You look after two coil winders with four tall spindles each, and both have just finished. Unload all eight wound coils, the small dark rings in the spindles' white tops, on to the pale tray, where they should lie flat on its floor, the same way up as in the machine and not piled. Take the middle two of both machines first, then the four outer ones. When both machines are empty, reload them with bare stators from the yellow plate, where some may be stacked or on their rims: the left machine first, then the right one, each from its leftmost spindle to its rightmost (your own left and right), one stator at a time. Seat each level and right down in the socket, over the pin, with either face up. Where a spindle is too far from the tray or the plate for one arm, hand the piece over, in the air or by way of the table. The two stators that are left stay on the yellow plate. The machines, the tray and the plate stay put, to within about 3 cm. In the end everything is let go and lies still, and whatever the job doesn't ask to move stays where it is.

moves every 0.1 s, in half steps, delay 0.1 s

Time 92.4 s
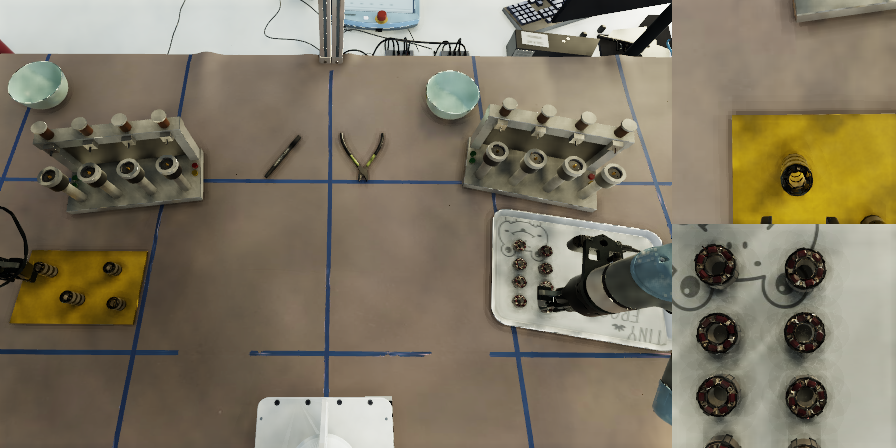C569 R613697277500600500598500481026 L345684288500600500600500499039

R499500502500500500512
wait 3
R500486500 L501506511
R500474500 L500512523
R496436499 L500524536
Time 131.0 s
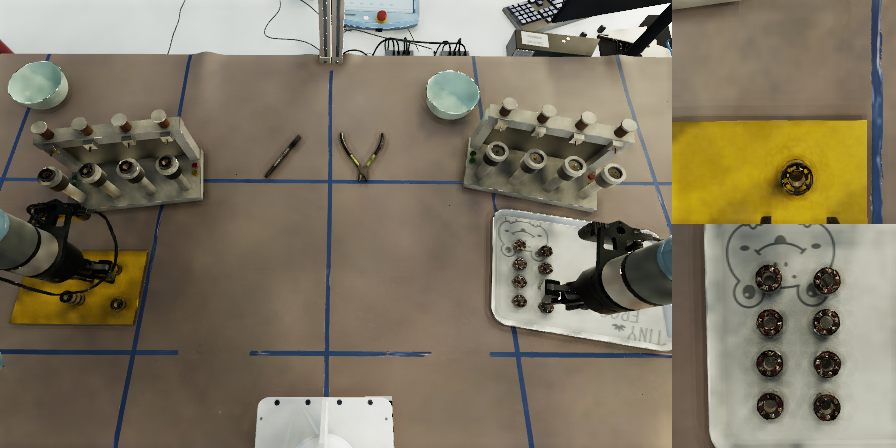C569 R605677276500600500598500481039 L380691290500600500600500499039

L501532548
L501536541
L501538531
L501532521
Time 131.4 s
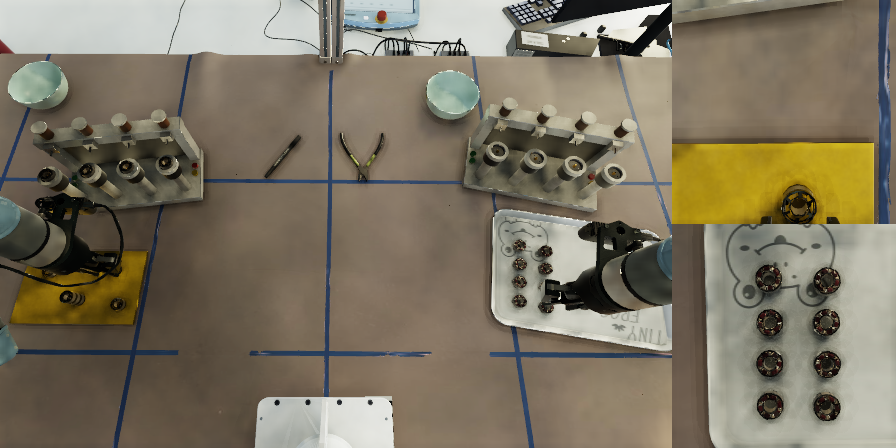C569 R605677276500600500598500481039 L380694294500600500600500499039

L503526512
L502516507500500500460
L502508504500500500460
L503504502500500500460
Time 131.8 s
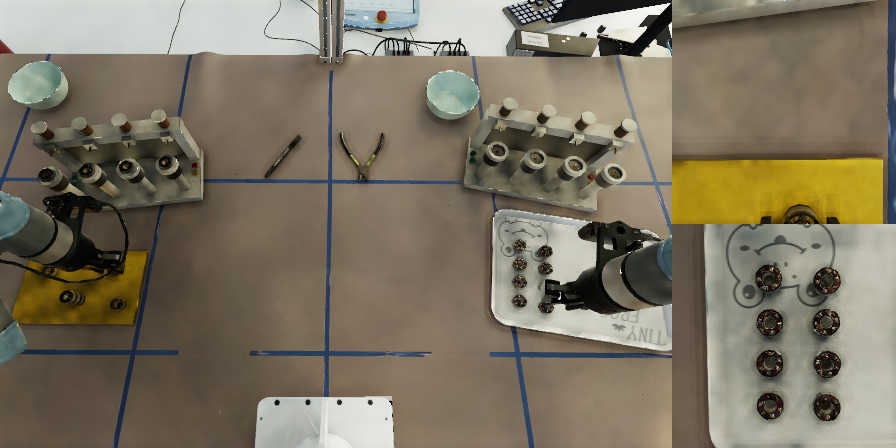C569 R605677276500600500598500481039 L380698296500600500600500499039

hold
L503500500500500500472
L503500500500500500475
L502500501500500500475
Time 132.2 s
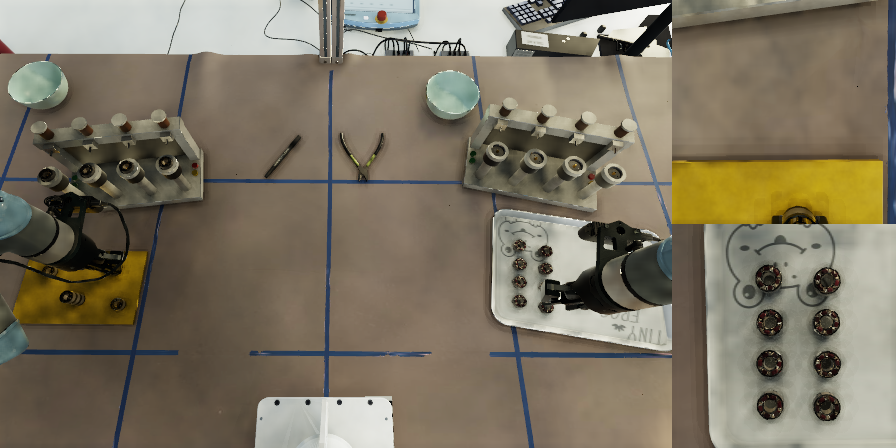C569 R605677276500600500598500481039 L380698296500600500600500499025

L500500500500500500475
L500488500
L500474500
L512450501
L522426504
L566414510
L606406516
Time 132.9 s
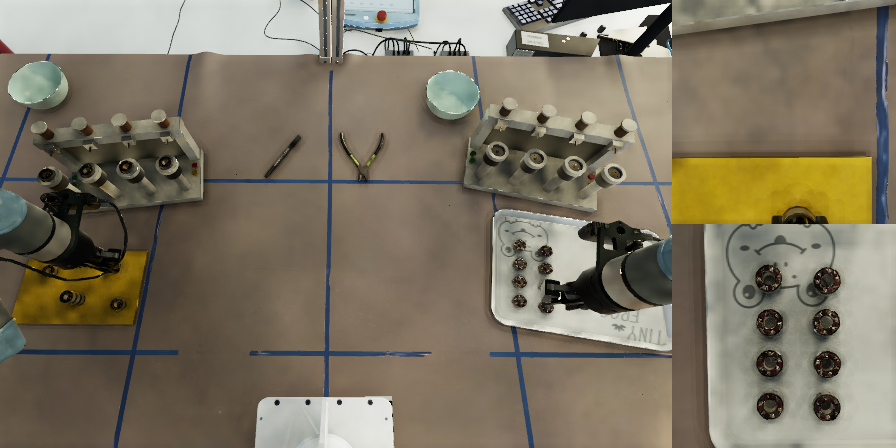C569 R605677276500600500598500481039 L381693296500600500600500499025

L653412524
L686420526
L708432531
L721440530
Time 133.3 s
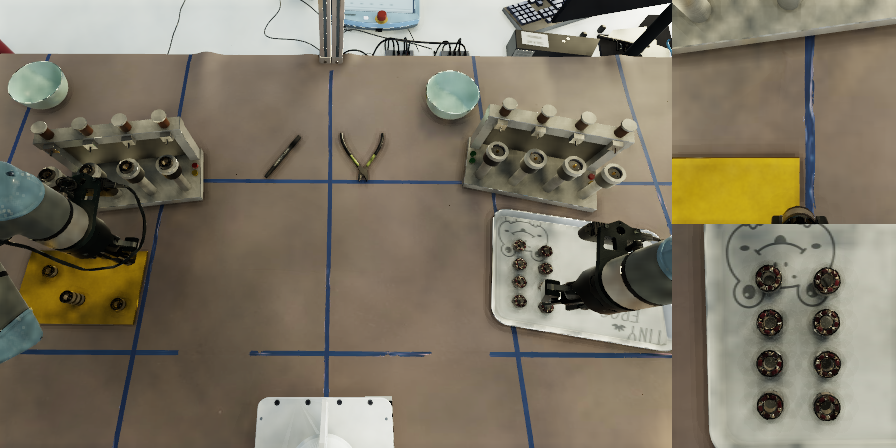C569 R605677276500600500598500481039 L397683299500600500600500499025

L728450531
L731458530
L734468530
L734476530
